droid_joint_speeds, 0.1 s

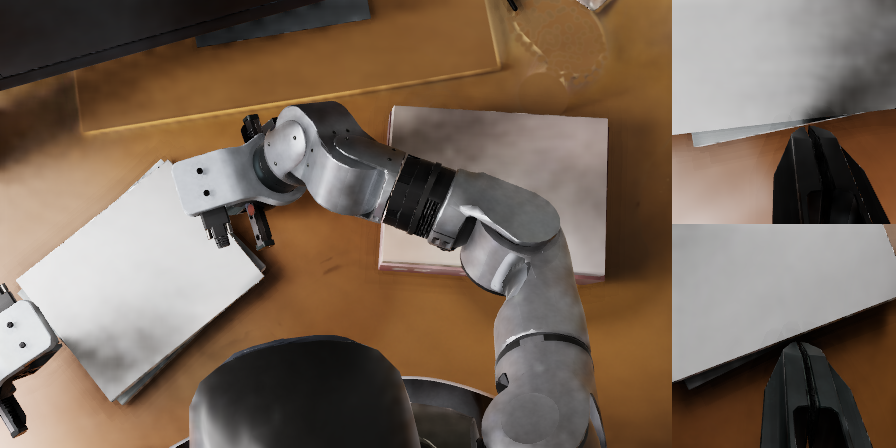R joints -63 -19 57 14 11 41 54, 259 65 28, -9 56 -83, 99 15 -1, 0. L joints 25 64 16 -14 -12 11 -65, 155 243 26, 21 -48 -85, -91 -41 1, 0. Camera 77 -14 965, 16 -3 -99, -17 -99 0

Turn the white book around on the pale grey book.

[0.01, 0.11, -0.03, -0.01, 0.03, -0.11, 0.10, 1.00, -0.01, -0.05, 0.06, -0.04, -0.06, -0.12, -0.02, 1.00]
